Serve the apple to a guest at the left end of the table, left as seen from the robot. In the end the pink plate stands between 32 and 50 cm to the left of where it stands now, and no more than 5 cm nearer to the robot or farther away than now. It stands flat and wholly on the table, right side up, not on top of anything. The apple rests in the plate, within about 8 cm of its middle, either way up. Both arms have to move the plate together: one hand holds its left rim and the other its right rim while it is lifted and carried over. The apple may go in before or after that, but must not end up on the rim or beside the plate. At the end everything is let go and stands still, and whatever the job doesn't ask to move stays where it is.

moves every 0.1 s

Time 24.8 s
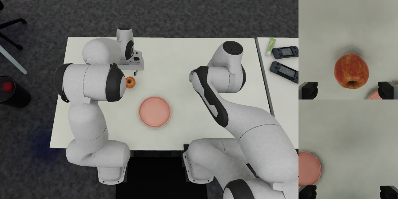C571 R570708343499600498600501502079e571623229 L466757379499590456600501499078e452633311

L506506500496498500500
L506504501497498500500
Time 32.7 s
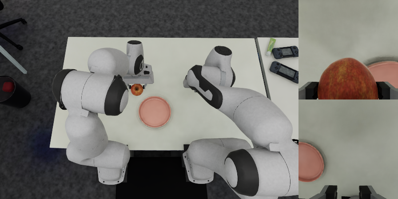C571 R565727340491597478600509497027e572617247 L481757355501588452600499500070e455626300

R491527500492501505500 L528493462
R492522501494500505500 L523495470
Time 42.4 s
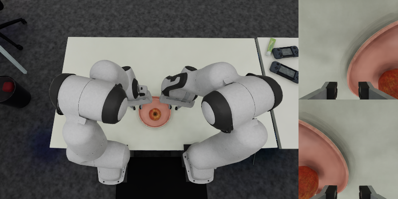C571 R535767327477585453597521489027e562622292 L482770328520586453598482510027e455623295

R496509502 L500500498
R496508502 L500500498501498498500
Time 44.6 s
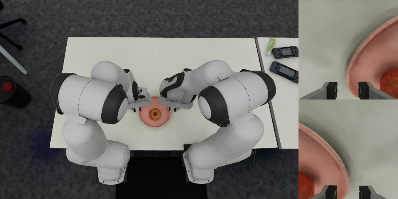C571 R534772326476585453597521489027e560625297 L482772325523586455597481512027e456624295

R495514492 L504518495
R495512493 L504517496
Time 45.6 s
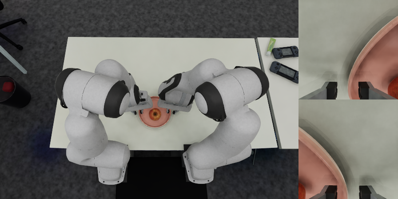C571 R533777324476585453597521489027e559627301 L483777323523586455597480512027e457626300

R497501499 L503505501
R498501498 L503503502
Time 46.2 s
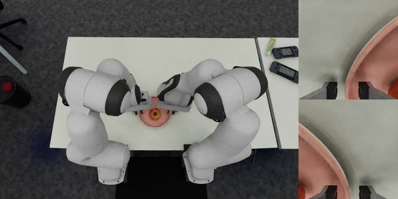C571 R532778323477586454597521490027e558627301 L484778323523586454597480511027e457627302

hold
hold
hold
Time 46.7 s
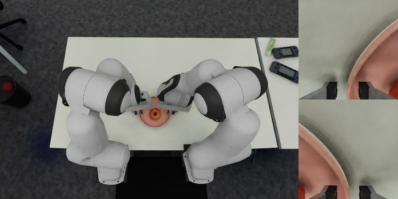C571 R532778323477586454597521490027e558627301 L484778323523586455597480511027e457627302

R501499500500500499473 L500499499499500500473
R501499500500500499473 L500499499499500500473
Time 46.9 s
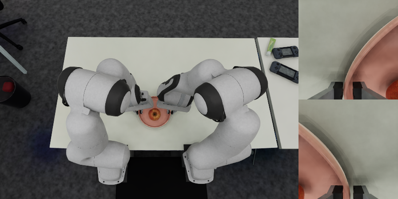C571 R532777323477586454597521491010e558627301 L485778323523586455597480511012e457627302

R501499500500500499488 L498500499500500501488
R500500500500500500500 L500500500500500500500
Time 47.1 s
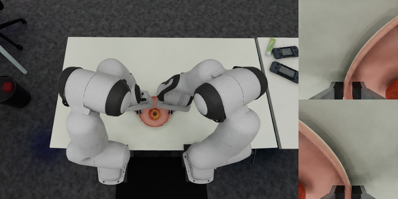C571 R531777323477586454597521491008e558627301 L485778324523586455597480511011e457627301

hold
R500500500500500500504
L500500500500500500514
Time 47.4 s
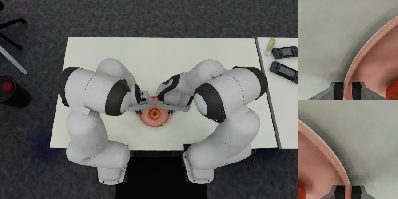C571 R531777323477586454597521491009e558627301 L485778324523586455597480511011e457627301

R500500500500500500492 L500500500500500500489
R500500500500500500491 L500500500500500500489
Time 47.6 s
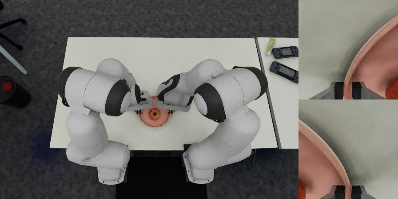C571 R531777323477586454597521491008e558627301 L484778324523586455597480511011e457627301

R500500500500500500492 L500500500500500500490
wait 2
R500496500 L500496500
R500492500 L500492500
R497480500 L497480500
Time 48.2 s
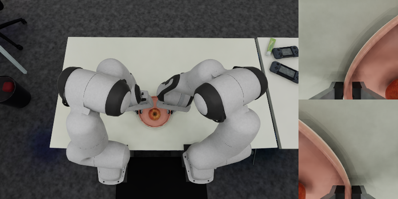C571 R531777323477586454597521491008e558627301 L484778324523586455597480511011e457627301

R494469500 L494469500
R477459500 L477459500
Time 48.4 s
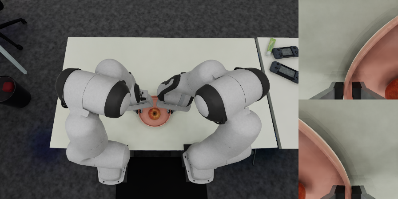C571 R531775324476586454597522491008e559626298 L484775324524586455597479511011e456626299

R461454500 L461454499
R450460499 L450461497
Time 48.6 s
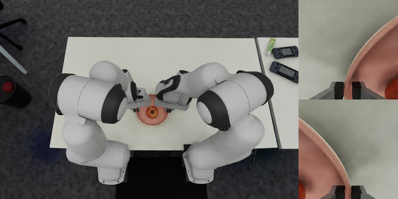C571 R526769324476586455597522491008e559623294 L479770325524586454597478511011e454623293

R445469498 L446469495
R450478497 L450478494
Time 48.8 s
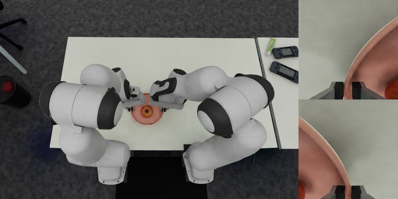C571 R518765324477587456597521492008e558622290 L471766325524586455597479511011e451620288

R451486498 L452485494
R451490498497501500493 L452489495
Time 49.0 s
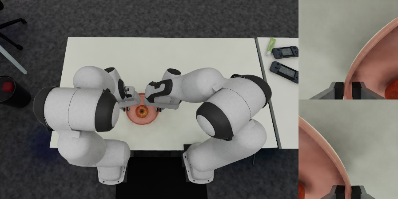C571 R511764323478587456597521492008e556622289 L464765325524586455597478511011e449619285

R453492499497501500493 L454491496
R451495500496501500493 L452493497
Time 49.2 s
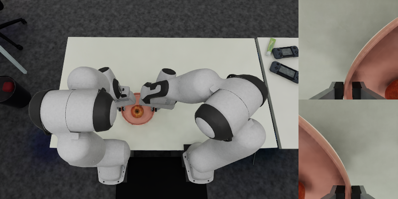C571 R505762323478587457597521492007e555622289 L458764324524586455597478511011e447619284

R449497501496501501493 L450494497
R451499501496501501493 L452494497
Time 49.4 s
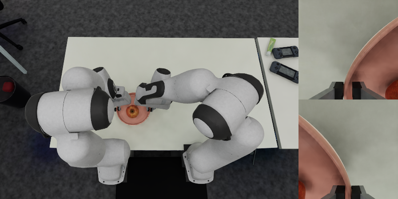C571 R498762323477587456597521492007e553623290 L451764324524586455597478511011e446619284

R450500501497500500493 L451495497
R449501502497500500493 L450495498
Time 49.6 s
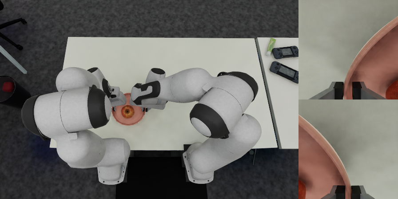C571 R491762322477587456597522492007e551624291 L444764323524586455597478511011e444619284

R452502503 L453495500
R450503504 L452496501
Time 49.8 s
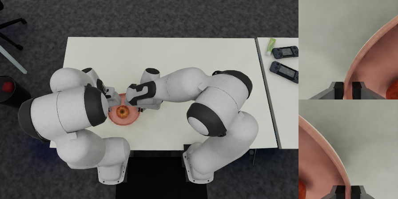C571 R485761322477586455597522492007e548626293 L438764323524586456597479511011e442619283

R449504504 L451497502
R452505504 L453498502
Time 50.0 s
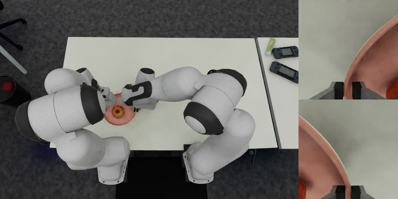C571 R478761322476586455597523491007e546627295 L431763323524587456597479511011e440619283

R450506504 L452500502
R449507504 L450502502
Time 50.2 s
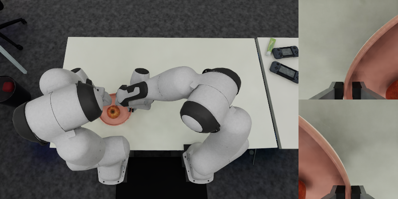C571 R471761322476586455597523491007e543629296 L424763323524587457597479511011e438619284

R451508505 L453502502
R450511505 L451505502
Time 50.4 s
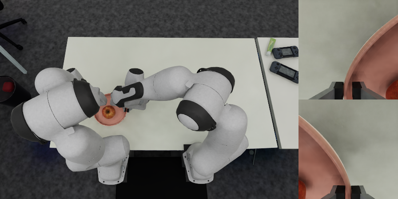C571 R465762322476586455597522491007e540631298 L418764323524587457597479511011e436620286

R449513505 L451508502
R452514505 L453509502
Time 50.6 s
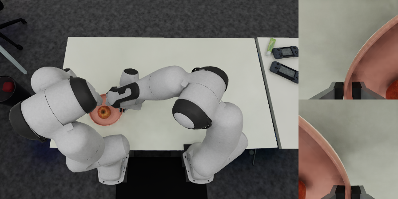C571 R458763322476586455597522491007e537634300 L411765323524587457597479511011e434621288

R456520505 L457514502497501501490
R462524505 L463518502
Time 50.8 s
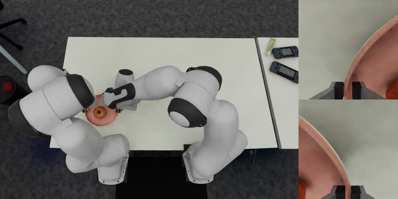C571 R452765322476586454597522491007e534637302 L405767323524587457597479512011e432623291

R468525505 L469520502
R475523506 L476518502
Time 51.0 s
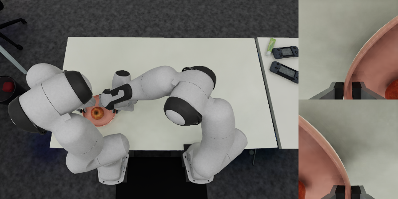C571 R448768321476585454597523491007e532640304 L401769323524586456597479512011e429625294

R482522506 L483518503
R487520507 L488516503
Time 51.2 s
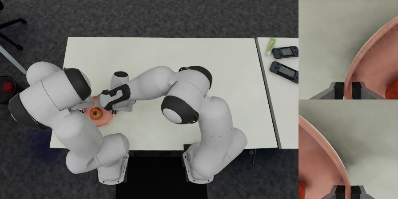C571 R446770321476585453597522491007e530642305 L399772323524586455597479512011e428626297

R490518507 L491514503
R492516507 L493513502
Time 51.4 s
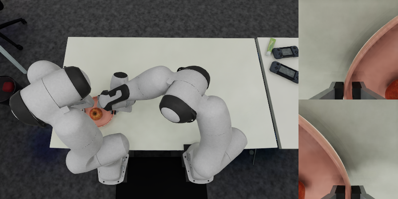C571 R446772321476585453597522491007e529644306 L398774323524586455597479511011e427628299

R493515507 L494511502
R494512507 L495509502
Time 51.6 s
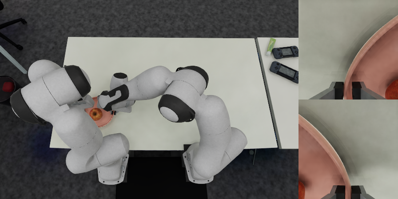C571 R445774321476585453597522490007e528645307 L398775323523586454597480511011e427629301

R495512507 L496509502
R496512508 L497509502
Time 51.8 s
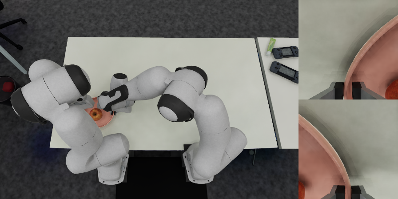C571 R445775321476585453597522490007e527646307 L398776323523586454597480511011e426629302

R496511508 L497508502
R497509508 L498506503
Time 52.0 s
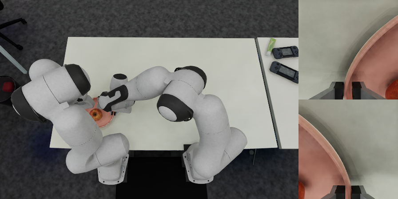C571 R445776321476585453597522490007e527647308 L397777322523586454597480511011e426630302

R497507509 L498504503
R497506509 L498503503
R498506509 L499503502
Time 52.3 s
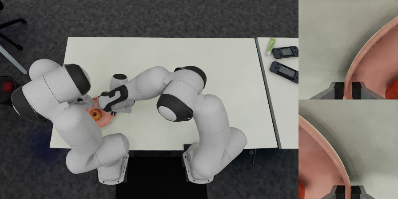C571 R444776321476585453597522490007e527647308 L397777323523586454597480511011e426630302

R498506509 L499503502
R498505507 L499503502
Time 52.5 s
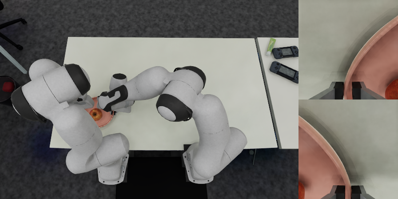C571 R444777322477585454597522491007e526647308 L397778323523586454597480511011e426630303

R499504505 L500503501
R499503503 L501502500
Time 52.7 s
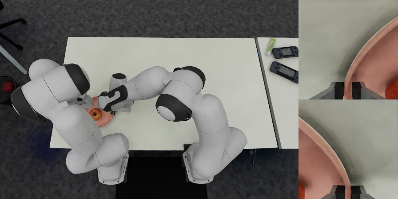C571 R444777322477586454597522491007e526648308 L397778323523586455597480511010e425631303

R500503503
R500503502
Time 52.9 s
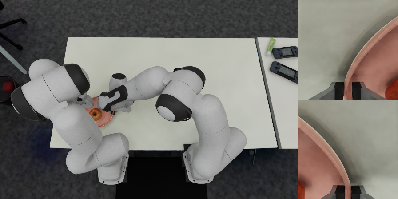C571 R444777322477586454597522491007e526648308 L397778323523586455597480511010e425631303

R500503502
R500503502
R500503502
R500503502
R500503502
R500503502
R500503502
R500503502
R500503502
R500503502499501499521 L501500499500500500518
R500503502499501499521 L501500499500500500518
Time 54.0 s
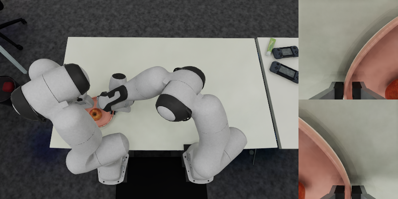C571 R444777323477586454597521491018e526648308 L397778323523586454597480511019e425631303

R500503502499501500519 L501500499500500500517
hold
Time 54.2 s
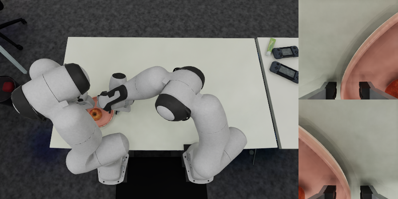C571 R444778323477586454597521490028e526649309 L398779323523586454597479510029e425631304

R500500500500500500500 L500500500500500500500
R500500500 L500500500
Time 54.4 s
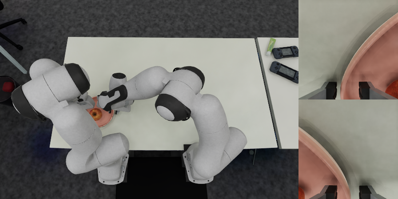C571 R444778323477586454597521490027e526649309 L398779323523586454597479510028e425631304

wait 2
R501495502 L499495503
R503490505 L497490505
R508474511 L492474512
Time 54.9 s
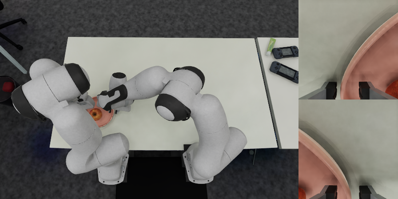C571 R444778325477586455597521489027e526648309 L398779323523586454597479510028e425631303

R513459515 L488459518
R519445516499499500540 L483444522500500500540
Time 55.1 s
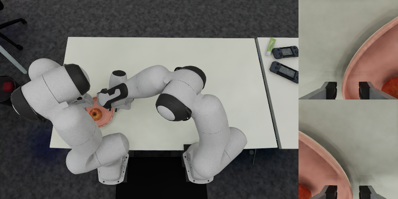C571 R444774328476586455597521490034e527647308 L397775326524586454597479511035e426630302

R524435515499499500540 L479436521500500500540
R527436511499499499537 L478437516499500501536
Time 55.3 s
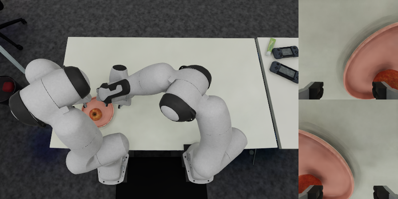C571 R445766332476586455597522490067e530643307 L394767330525586455597478511068e427627297

R529440506499499499516 L478441510498501501515
R528454499499499498506 L481454505498501501506
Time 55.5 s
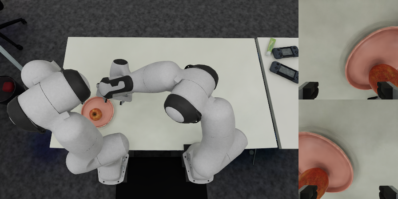C571 R447758334475586455597522490076e534639304 L392760332525586456597478511076e429625294

R525466494 L485465501497501502500
R520479491 L489477497497501502500
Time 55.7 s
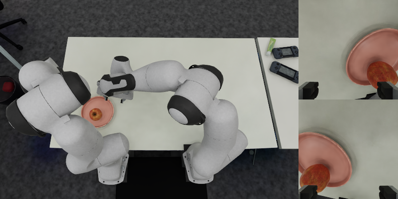C571 R449754335476586455597522490076e536637303 L391756333525587456597478511076e429624291

R517487490 L491485495497501501500
R515491490 L492489495497501501500
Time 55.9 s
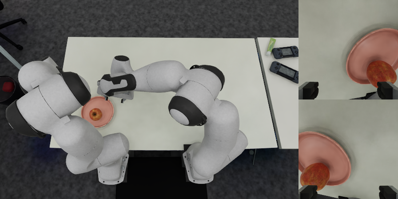C571 R449754335476586455597522490076e536636302 L391755333525587456597478511076e429623291

R514492490 L492490495497501501500
R513491491 L492490495497501501500
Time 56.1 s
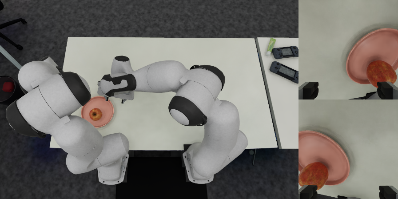C571 R450754334477586455597521490076e537635302 L390755333525586456597478511076e429623291

R511491493 L492490495497501501500
R508492495 L493490496497501502500
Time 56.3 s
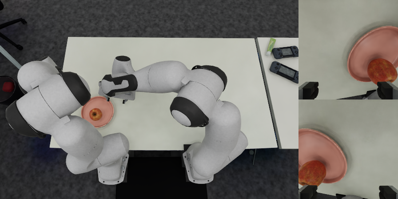C571 R452752333477586454597520490076e538634301 L389754332524586455597478510076e429623291

R504494496 L496492498
R501498497 L499495499
